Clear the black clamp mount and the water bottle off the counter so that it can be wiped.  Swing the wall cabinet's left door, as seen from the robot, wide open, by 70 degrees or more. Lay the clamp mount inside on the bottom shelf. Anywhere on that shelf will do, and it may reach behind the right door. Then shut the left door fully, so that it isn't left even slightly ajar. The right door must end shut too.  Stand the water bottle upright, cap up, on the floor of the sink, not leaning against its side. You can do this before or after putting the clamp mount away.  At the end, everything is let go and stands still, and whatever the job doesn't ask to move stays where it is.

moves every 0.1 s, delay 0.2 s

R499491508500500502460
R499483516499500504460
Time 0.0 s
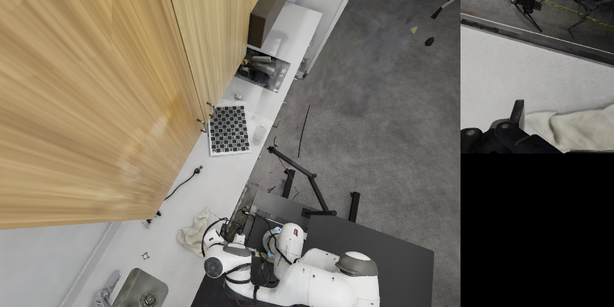C573 R490775226507598520481521404088e601676196

R498465533498500509460
R497448548498500513468
R498437558498500516477
R499432561499500516487
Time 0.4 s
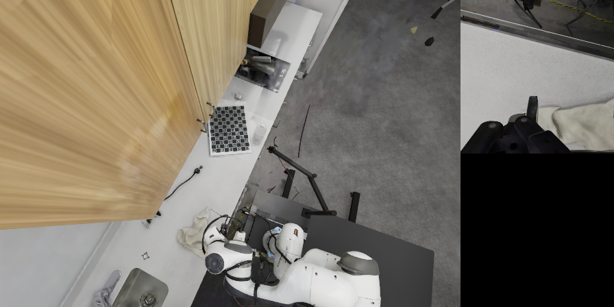C573 R489771230503598518480518404063e602676196

R501432560499500516500
R502433558499499515500
R502434558499500515500
R501435559499500514500
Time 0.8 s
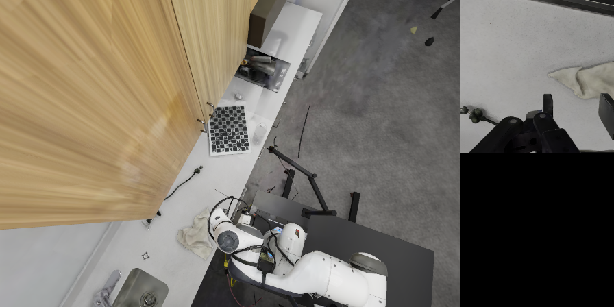C573 R487753247486598515476511404044e609680195

R500437561500501513500
R498439562500501513500
R496441564501502513500
R493443566501503513500
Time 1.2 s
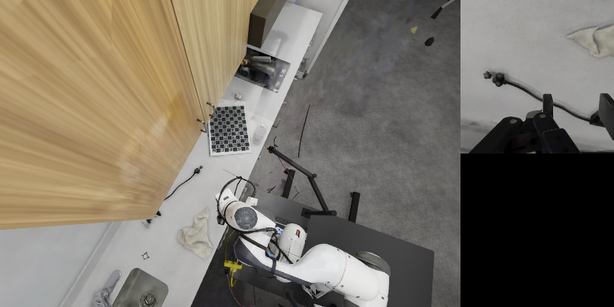C573 R487734264470595513473505404044e611681196

R490444568502504512500
R487445569502505512500
R484447569503506512500
R483448570504507513500
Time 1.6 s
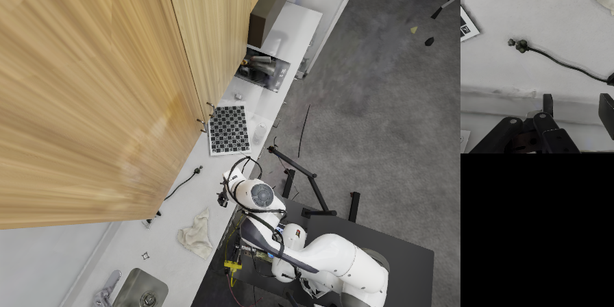C573 R487717282459590516468502405044e609679200

R482449572504508512500
R483449573505508512500
R482449574505509512500
R481449575505509512500
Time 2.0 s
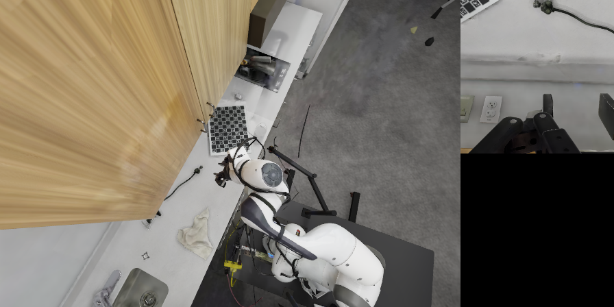C573 R485703302449583524460501409044e602675205

R481451573505509511500
R481452571505508511500
R483461558505506509500
R485469545504504507500
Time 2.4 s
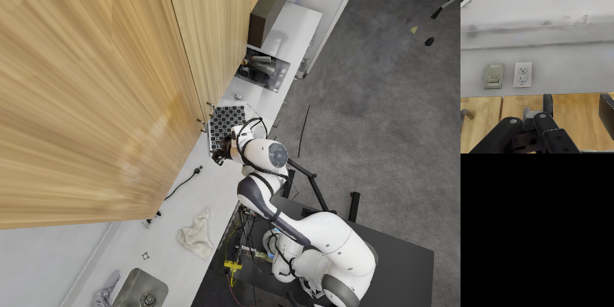C573 R482690322443575533450500414044e593671211

R488479528503502504500
R491486516502500502500
R493490508
R495492505
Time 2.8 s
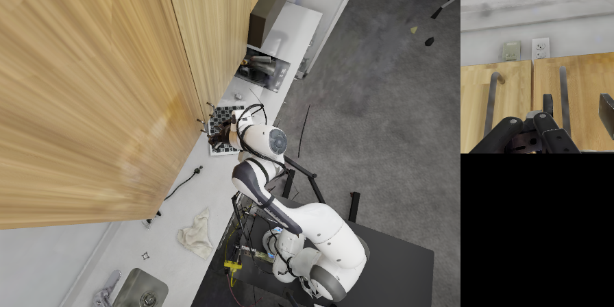C573 R479682334441571538445499417044e586669216

R496493503
R496494503
R496496502
R497498502
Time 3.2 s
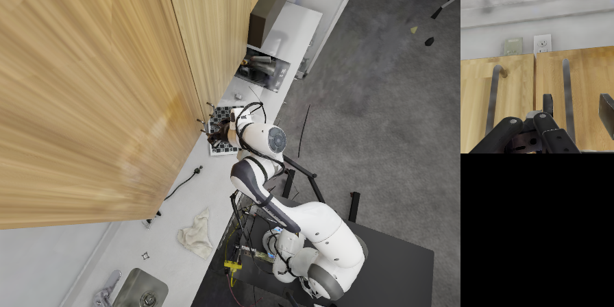C573 R478681335441570539445500417044e585669216

R498499501
hold
hold
hold
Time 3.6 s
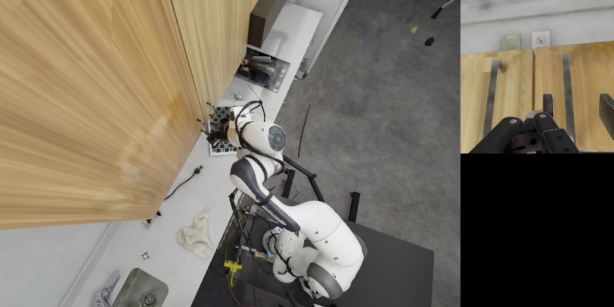C573 R477680336440570539446500416044e584669217

hold
R494506504
R488510508
R484513511
R486511510
R487509510
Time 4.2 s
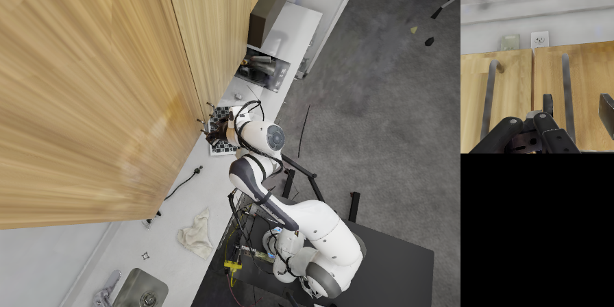C573 R476682336439570538446499416044e583669218

R489506509
R491505508
R492504508
R492504507
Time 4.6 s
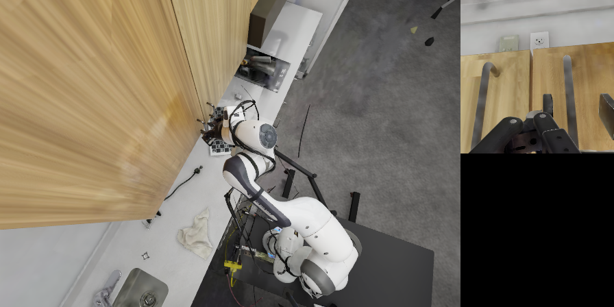C573 R472685339440570538446499416044e579668220

R492504507
R492505507
R494504506
R496502505
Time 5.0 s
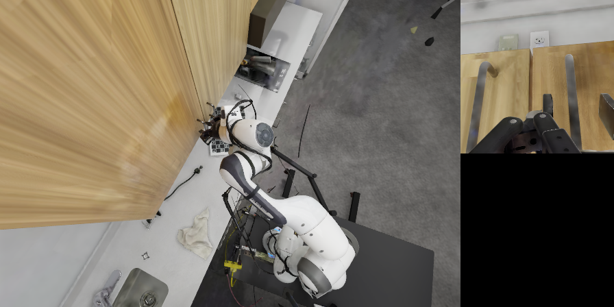C573 R470686340440570538446499416044e577668221

R498500503
R499499502
hold
hold
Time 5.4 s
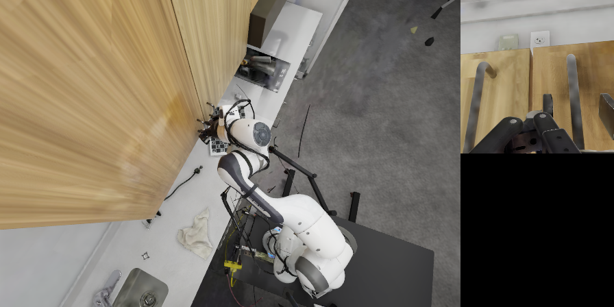C573 R469687341440570538446499416044e575668221

hold
hold
R500501500500501500460
R500501500500501500460
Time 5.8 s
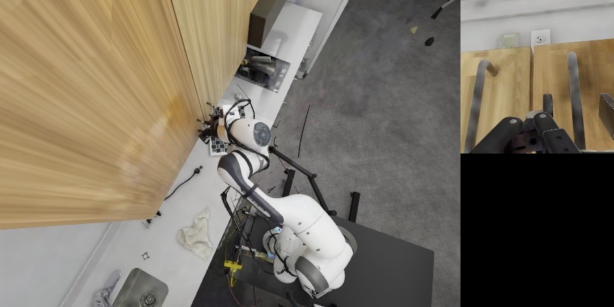C573 R469687341440570539446500416044e575668221

R500501500500500500460
R500501499500500500468
R500501499500500500478
R500501499500500500487
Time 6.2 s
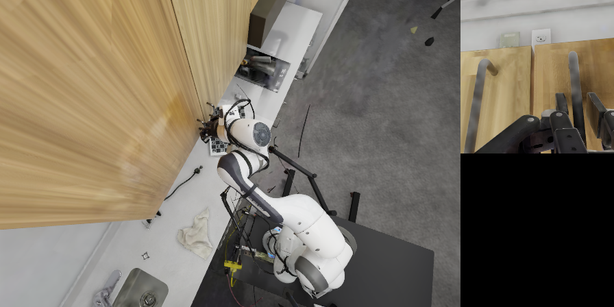C573 R468687342440570539446500416018e575668221

R500501499500500500492
R500501499500500500492
R500501499500500500492
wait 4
R506501495
R513501491
R525501483
R537501474
R537501474
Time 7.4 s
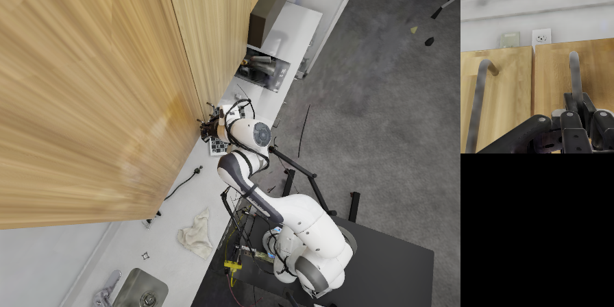C573 R469687342440569539446500416009e576668221

R542501468
R545501465
R547501462
R548501458
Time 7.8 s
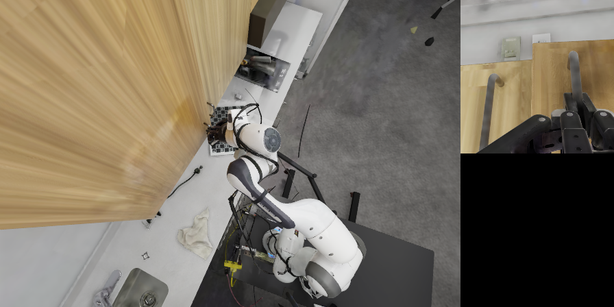C573 R476687337439569539446499416009e585669217

R548501454
R548501452
R539501460
R537501459
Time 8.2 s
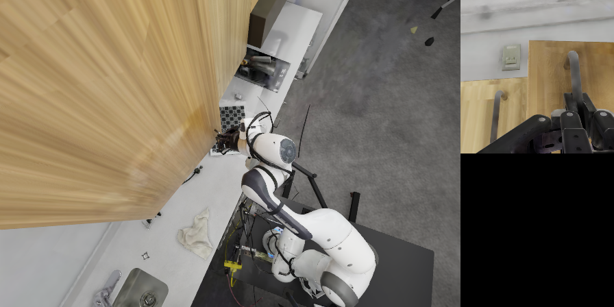C573 R487687328439569539446499416009e596672210

R535501459
R533501459
R529501463
R526500466
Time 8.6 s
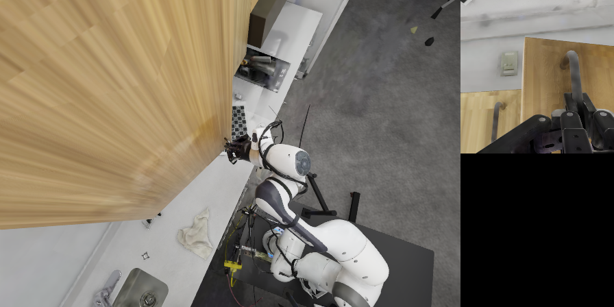C573 R496687319438569538446499416009e605677202

R522500470
R519500473
R516500477
R514500479
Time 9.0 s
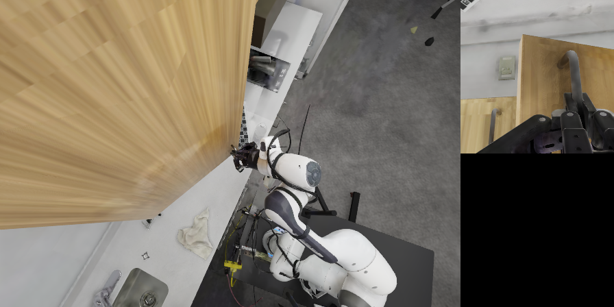C573 R501687313438569538447499415009e610681197

R513500481
R512500482
R512500482
R512500483
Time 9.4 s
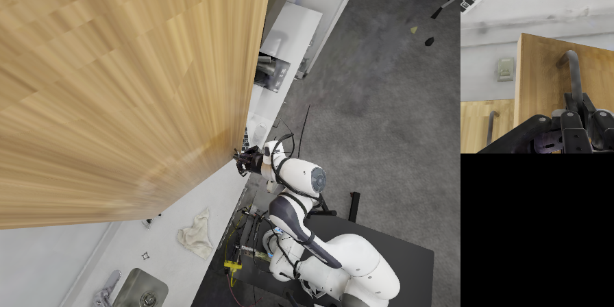C573 R504687308438568538447499415009e613683194

R510500485
R509500487
R507500489
R506500491
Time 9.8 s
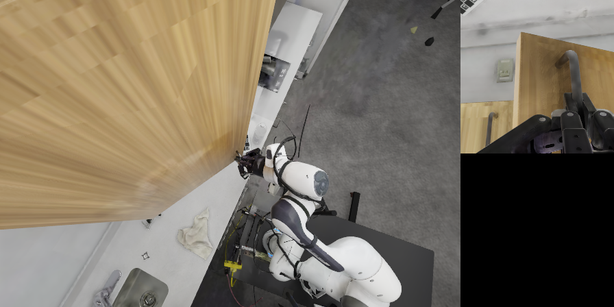C573 R505687306438568538447499415009e614685192

R506500492
R506500492
R505500493
R504500494
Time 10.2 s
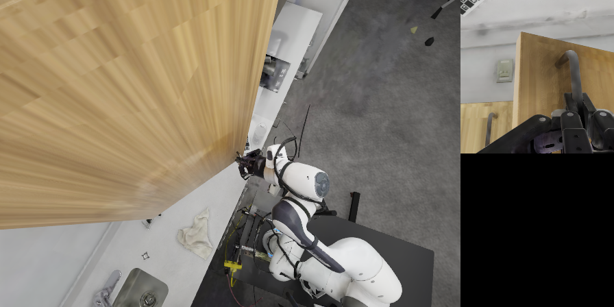C573 R506687305438569538447499415009e615685191

R502500497
hold
hold
R499500502
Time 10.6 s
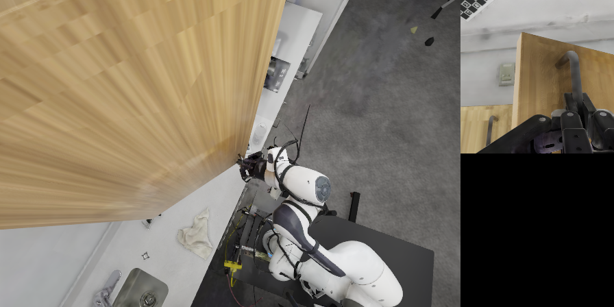C573 R507687303440570539446500416009e615686189

R499500502
R499500502
R499500502
R499500502
R499500502
R499500502
R499500502
R499500502500500500536
R499500502500500500536
R499500502500500500535
R499500502500500500526
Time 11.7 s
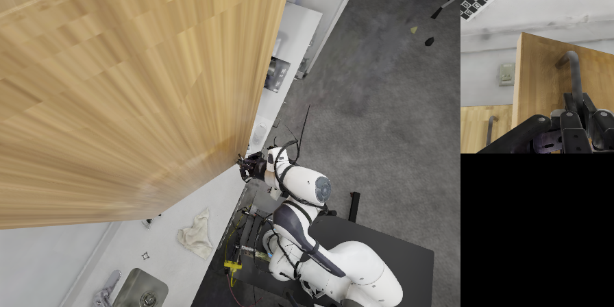C573 R507687303440570539445500416014e615686189

R499499502500500501517
R500499502500500501508
hold
hold
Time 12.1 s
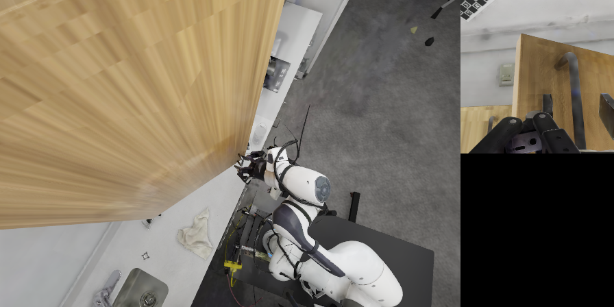C573 R507687303440570539445500416045e615686189

hold
hold
hold
hold
hold
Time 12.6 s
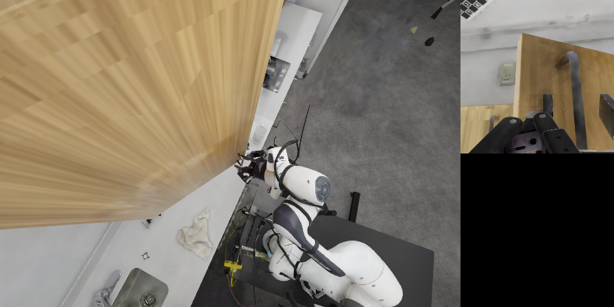C573 R507687304440569539445500416044e615686190

R508499494500498500500
R517499488500496500500
R534499482500490500500
R548499476500485500500
R553499490500477501500
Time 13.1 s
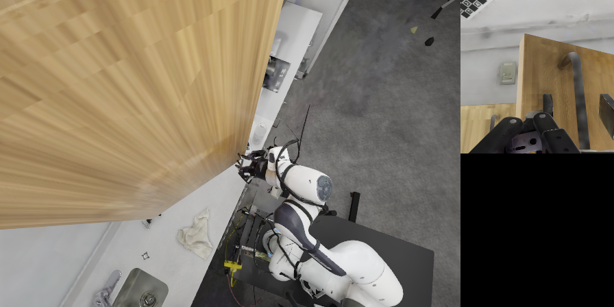C573 R509687304439569539446500416044e617687190

R552498505500471503500
R541499523499465503500
R529500535499462503500
R510498541499460502460
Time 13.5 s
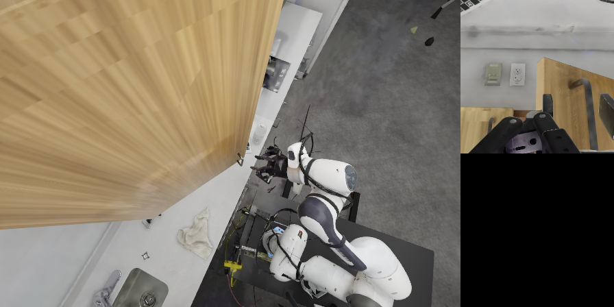C573 R524687304433569527463501407044e625694194

R496496545499460502460
R481494547500461501460
R472492548500461500469
R466491545501462500477
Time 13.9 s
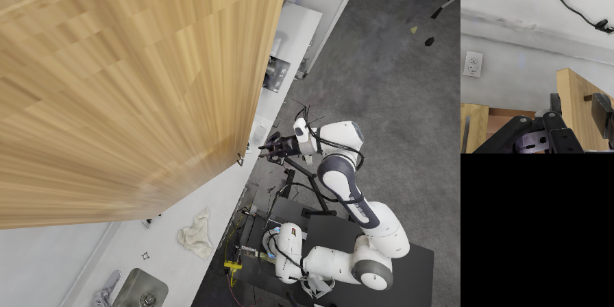C573 R528691316424565498501499400028e628696220

R465489541501463500487
R459488518502466500500
R455488497502469501500
R464489475502475500500
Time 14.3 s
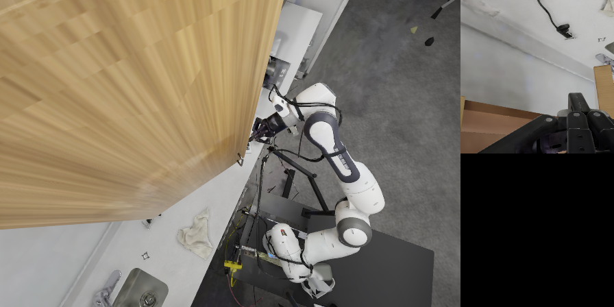C573 R516693329430564469539498408000e614695250

R476491463502480500500
R502492459502487500500
R522493458501492500500
R537495448500494500500
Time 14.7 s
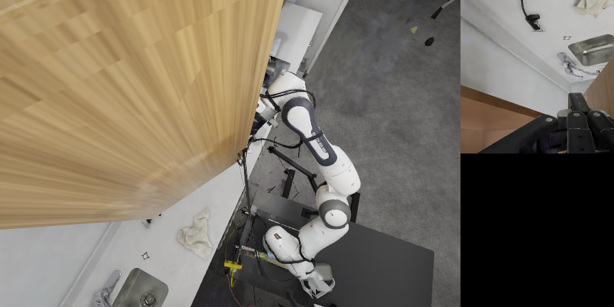C573 R500692323439564452561499421000e600696264

R545498438500495500500
R548500421499494500500
R547501410499493500500
R543503402499492501500
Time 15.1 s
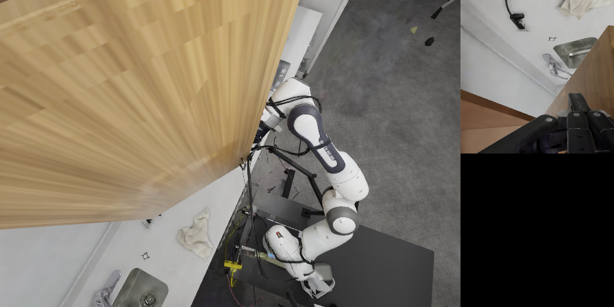C573 R507690312442565451565500424000e607695257

R538503398498492501500
R531504395498493501500
R525504392497493501500
R514504392498495500500
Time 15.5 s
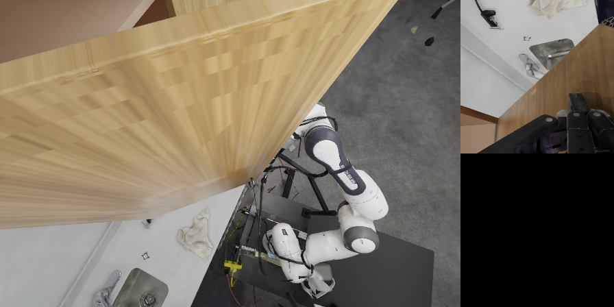C573 R519689289446566448570501429000e621696243

R505504394498496499500
R496505400500499499500
R491506406
R486507413501502499500
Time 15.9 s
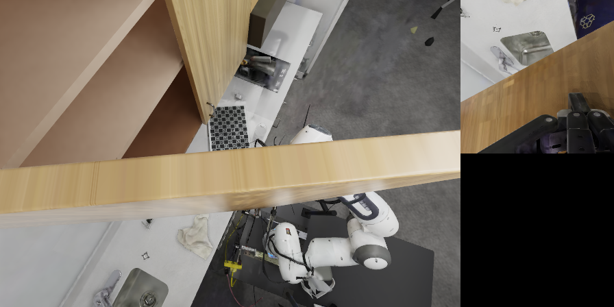C573 R522689261450566444575500434001e631702230

R483507418501503498500
R479507424502503497500
R476507429502503497500
R475507436502503497500
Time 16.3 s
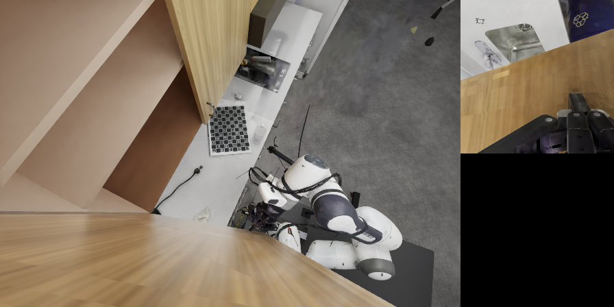C573 R517689237452568444576501435001e636705222

R474507441502503497500
R474506449501503497500
R473505454501503497500
R472504460501503497500
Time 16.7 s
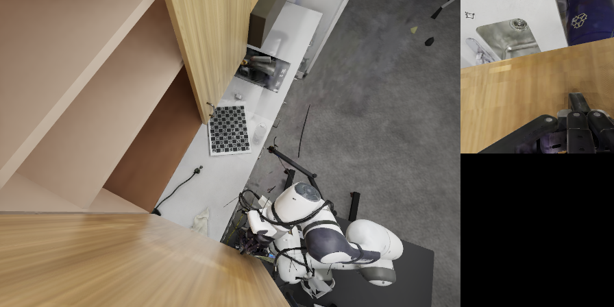C573 R510689220453570446576501435001e636704219

R472504462501503497500
R473504466501502497500
R475503468501502497500
R481503475500501497500
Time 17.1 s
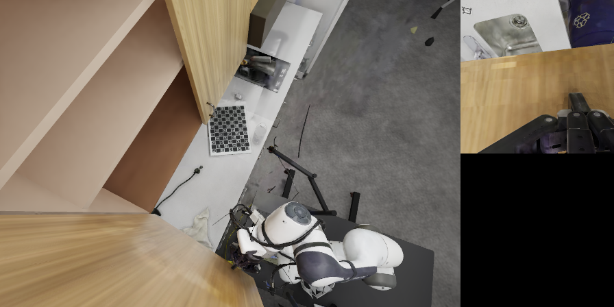C573 R501690207454572449575502434001e633701217

R486502480500501497500
R492502487
R497500491
R499499493
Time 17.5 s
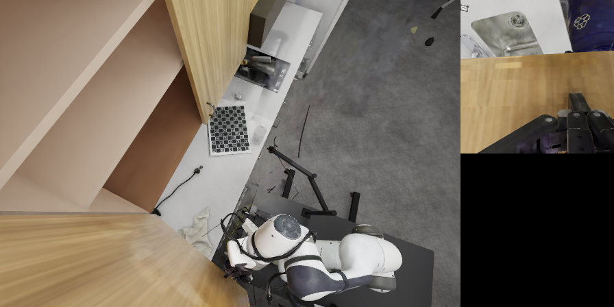C573 R496690201455574450575501434001e631697217

R500498494
R500498494
R500498494
R500499495
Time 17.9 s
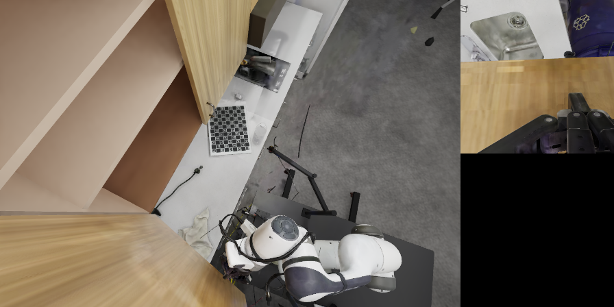C573 R495691201455574450576501434001e630696217

R500499497
hold
hold
hold
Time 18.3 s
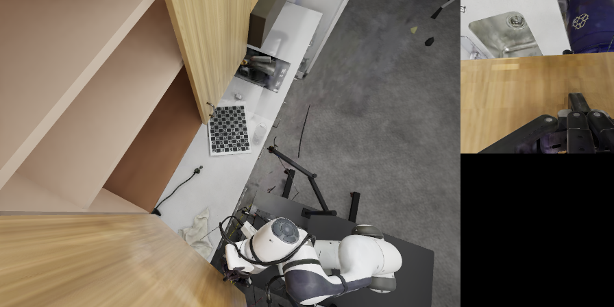C573 R495691199456574450575500434001e630696217

hold
R498508509498499500540
R496517517497497499540
R492534533493493499540
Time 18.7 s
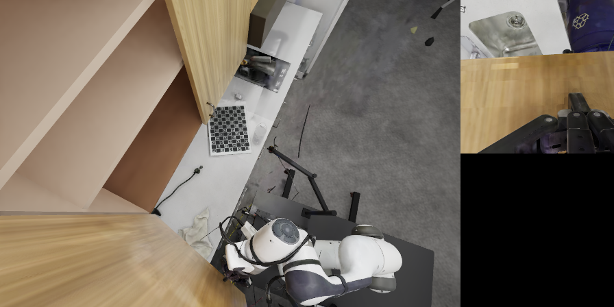C573 R495690199455574450575500433002e630696217

R488550546491490498533
R486561554489487498524
R485565555489485498515
R485566554490484498506
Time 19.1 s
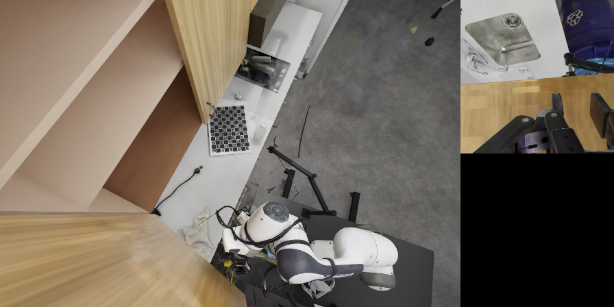C573 R493697208458571443577494436034e628695220

R486566553491484498500
R486566552492484497500
R487564552493484497500
R485563551496485496500
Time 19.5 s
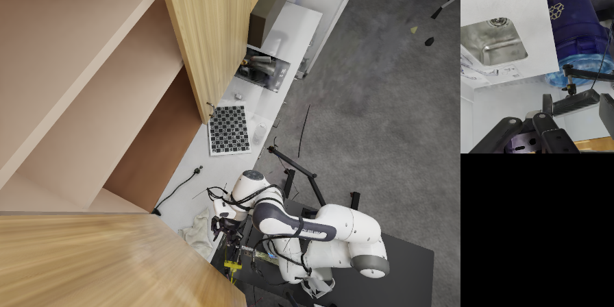C573 R488716225466563430583485447045e621690230

R483562551498486495500
R481563549502488494500
R479564547505490493500
R477565545509492492500
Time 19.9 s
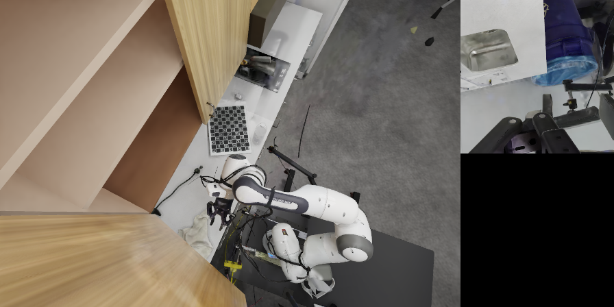C573 R482734240475557422587479456045e607684241

R475567543512493492500
R471569541517496492500
R469570540520498491500
R468571537523500490500
